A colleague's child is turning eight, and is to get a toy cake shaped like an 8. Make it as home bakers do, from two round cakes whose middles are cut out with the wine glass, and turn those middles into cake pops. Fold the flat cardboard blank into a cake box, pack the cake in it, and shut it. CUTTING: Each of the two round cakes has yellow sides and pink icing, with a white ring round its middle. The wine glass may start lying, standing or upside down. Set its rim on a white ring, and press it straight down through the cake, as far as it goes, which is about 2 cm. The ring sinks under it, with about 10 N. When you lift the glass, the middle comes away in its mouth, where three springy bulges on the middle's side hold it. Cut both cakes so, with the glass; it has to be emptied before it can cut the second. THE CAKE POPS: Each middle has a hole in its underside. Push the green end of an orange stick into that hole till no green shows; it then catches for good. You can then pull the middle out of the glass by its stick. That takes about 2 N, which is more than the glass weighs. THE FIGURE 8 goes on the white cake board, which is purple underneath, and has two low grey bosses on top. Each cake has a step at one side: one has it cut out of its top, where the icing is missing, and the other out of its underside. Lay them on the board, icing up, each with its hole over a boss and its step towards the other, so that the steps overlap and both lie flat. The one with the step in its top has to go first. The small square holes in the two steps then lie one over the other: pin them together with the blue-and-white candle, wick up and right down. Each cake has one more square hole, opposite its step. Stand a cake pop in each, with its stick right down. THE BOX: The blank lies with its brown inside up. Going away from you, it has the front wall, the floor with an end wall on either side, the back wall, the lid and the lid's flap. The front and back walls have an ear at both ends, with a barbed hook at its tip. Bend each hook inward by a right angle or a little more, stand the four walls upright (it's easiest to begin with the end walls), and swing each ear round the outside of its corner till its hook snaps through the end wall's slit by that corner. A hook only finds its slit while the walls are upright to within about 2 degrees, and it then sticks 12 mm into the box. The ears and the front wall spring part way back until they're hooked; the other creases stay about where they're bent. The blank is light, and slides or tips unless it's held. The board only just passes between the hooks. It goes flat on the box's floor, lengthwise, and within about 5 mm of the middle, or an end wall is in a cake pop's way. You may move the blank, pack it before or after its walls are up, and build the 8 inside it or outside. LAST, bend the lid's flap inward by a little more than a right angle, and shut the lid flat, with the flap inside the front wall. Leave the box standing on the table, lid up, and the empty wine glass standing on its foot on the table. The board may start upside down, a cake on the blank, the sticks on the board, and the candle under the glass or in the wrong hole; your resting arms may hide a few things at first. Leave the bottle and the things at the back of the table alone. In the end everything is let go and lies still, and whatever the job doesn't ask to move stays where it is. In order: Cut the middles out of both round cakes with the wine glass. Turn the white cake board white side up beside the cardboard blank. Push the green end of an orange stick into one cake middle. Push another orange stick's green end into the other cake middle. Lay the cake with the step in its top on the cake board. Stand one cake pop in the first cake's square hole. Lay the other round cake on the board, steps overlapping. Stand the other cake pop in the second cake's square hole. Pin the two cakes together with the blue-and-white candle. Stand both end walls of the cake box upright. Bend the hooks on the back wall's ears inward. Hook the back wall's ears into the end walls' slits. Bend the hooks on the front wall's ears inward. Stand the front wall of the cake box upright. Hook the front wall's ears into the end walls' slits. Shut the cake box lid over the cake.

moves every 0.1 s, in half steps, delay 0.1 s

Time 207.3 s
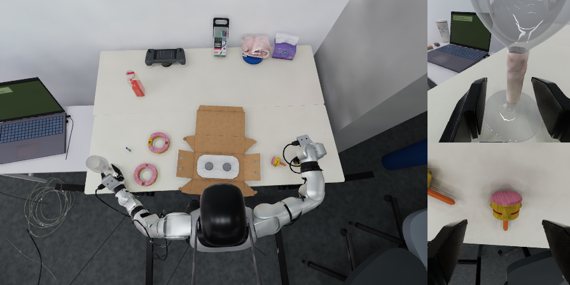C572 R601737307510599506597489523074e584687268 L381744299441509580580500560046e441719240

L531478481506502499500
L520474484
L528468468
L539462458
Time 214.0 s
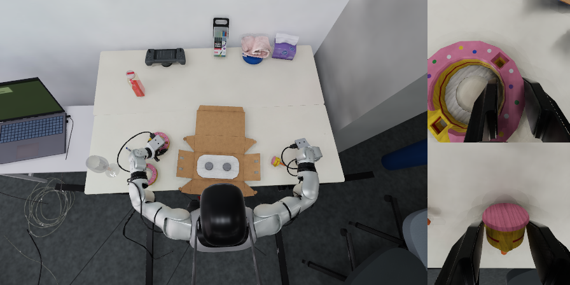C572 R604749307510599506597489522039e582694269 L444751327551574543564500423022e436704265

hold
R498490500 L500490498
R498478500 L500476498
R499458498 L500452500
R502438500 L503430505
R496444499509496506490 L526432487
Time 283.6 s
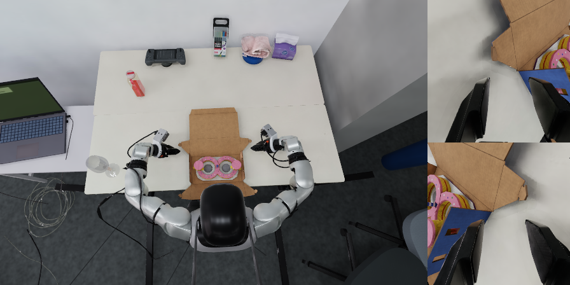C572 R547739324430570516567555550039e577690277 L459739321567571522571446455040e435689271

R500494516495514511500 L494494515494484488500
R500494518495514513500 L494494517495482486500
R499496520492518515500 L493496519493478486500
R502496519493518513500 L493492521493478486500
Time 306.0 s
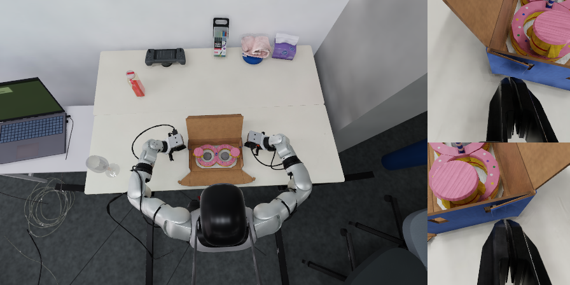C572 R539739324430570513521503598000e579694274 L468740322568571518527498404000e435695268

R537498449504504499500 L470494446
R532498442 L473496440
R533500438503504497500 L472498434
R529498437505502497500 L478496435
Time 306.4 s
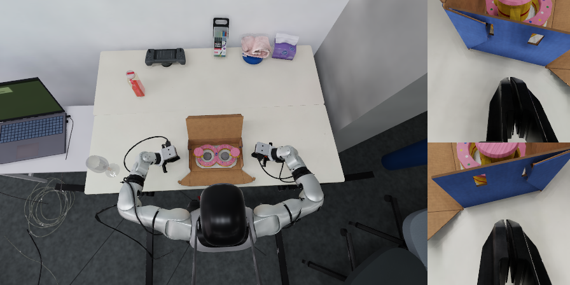C572 R545741312431571513521503598000e585690264 L462741309568571518528497404000e429691258

R529500437505504497500 L476496435
R531500439505504497500 L477498439
R521498464 L482498463
R519500472 L485500470
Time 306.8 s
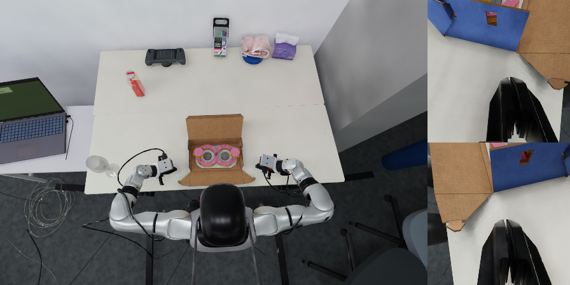C572 R549740299430570514521502598000e588682256 L460741297569570519527499404000e427683249

R521506470 L481504469501496506500
R528508468499504494500 L475504465498496508500
R525508473499504494500 L478504470499496506500
R523508479499504494500 L479506477499496504500
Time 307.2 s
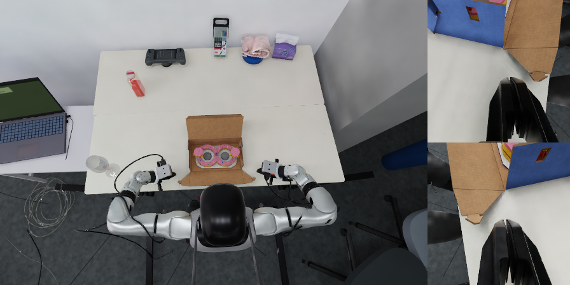C572 R550740295429569514521501598000e588679253 L459741292569570519527499404000e427680247

R523510481497504493500 L480506479499496506500
R523510481497504493500 L480506481499496506500
R523510481498504491500 L480506481498496508500
R525510481498504491500 L480508481499496506500
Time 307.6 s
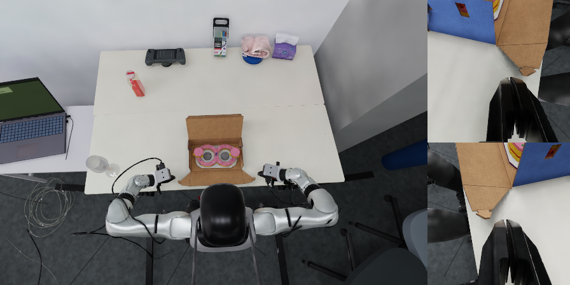C572 R551740292429569515521501598000e588676253 L458741288570569519527499404000e427677246

R523510483498504491500 L479508483498496508500
R522510487498504491500 L480508489498496508500
R520510492498504491500 L479508493498496508500
R520512494498502491500 L481508493498496508500
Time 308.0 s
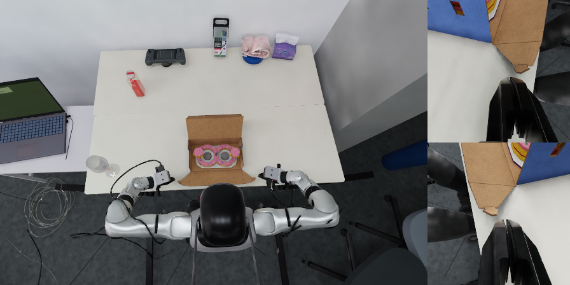C572 R551740290429569515521500598000e588675252 L458740287570569520528500404000e427676246

R522512495496502491500 L481508495498496508500
R522512495496504491500 L481508495496496509500
R522512495496504491500 L481508493496498509500
R517510496497502493500 L485508494496498507500
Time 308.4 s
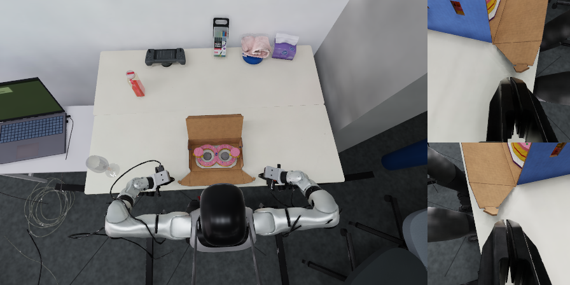C572 R551740290429569515521500598000e588675252 L458740287569569520528500404000e427676246

R513506499 L490506498
R507504497 L492504500
L494502499
hold
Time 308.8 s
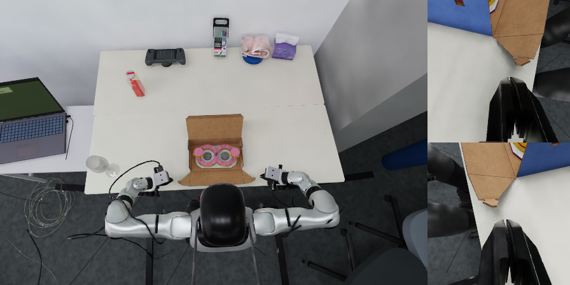C572 R553742289431571515522501597000e588675252 L456741286567571520529499404000e428676245

hold
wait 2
R490510491 L512510493
R480522481 L523520483
R472520481 L531518483
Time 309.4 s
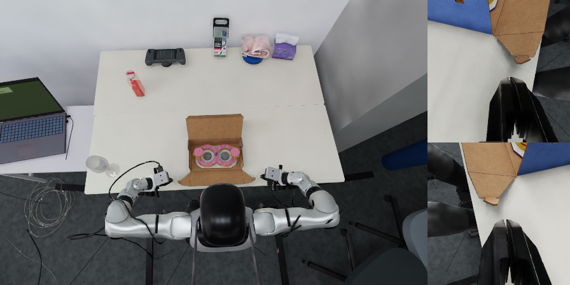C572 R553742289431571516523500597000e588675252 L456742286567572520529500404000e428676245

R470514487 L533512489
R477504495 L528504496
R480500499 L523500499
R481494502 L518494502501500496500
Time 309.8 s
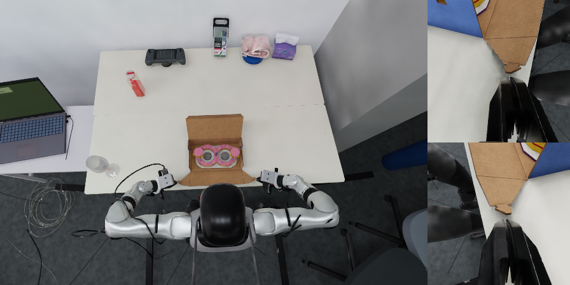C572 R549745287431571515523501597000e588676252 L461744284567572520529499404000e427676245

R482492506 L517492506
R482490506 L519490507
R480490506 L521490507
R478490505 L521492505
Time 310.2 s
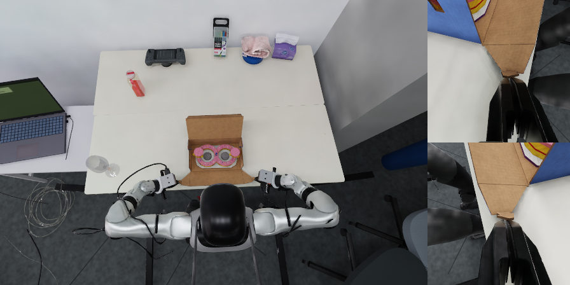C572 R547744287432572515522501598000e588676252 L463744284567572520529499404000e427676245

R478492505 L521492505
R481494504 L519494505
R483494502 L518494504
R485496503 L514496503
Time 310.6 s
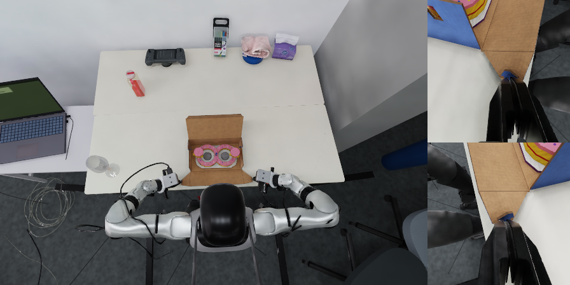C572 R545744287433572515522501598000e588675252 L465743284566572520529499404000e428676246

R485496503 L514496503
R489494504 L510496502
R493494503 L508496502
R511488507 L490488506
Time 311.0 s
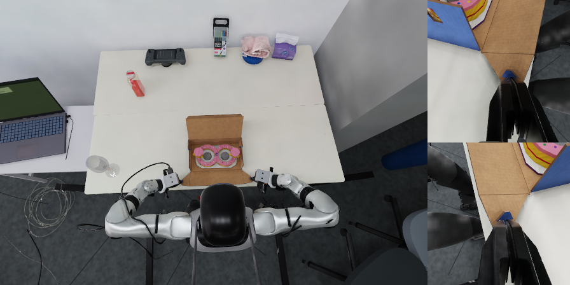C572 R544744287432572515522501597000e588675252 L465743285566572520529499404000e428676246

R526482510 L475482509
R547474525 L477464509
R555468536 L490452506
R538474530 L506450499516504500500
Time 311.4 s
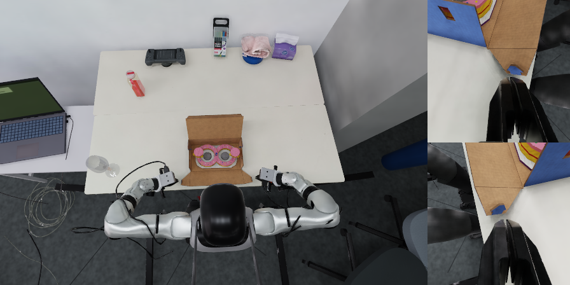C572 R551741289432572514521502598000e587674252 L461739285566573520530500404000e429672245

R516482520 L521454499533508500500
R500492508 L533466491543510502500
R498494508 L541474483543512502500
R497494505 L546486478543512502524
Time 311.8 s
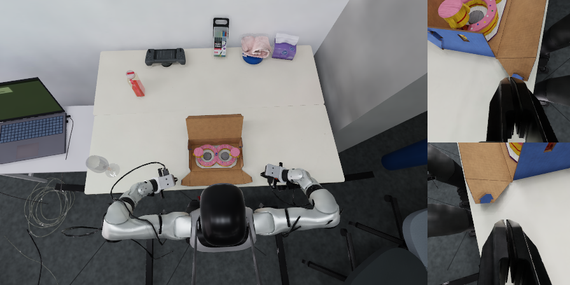C572 R553739291432572514522501598000e587673252 L463732286565570532526519405000e431665244

R496494507 L545496474542512504524
R497496505 L543508473542512504517
R497498503 L541514475542512506500
L538520476544512506500
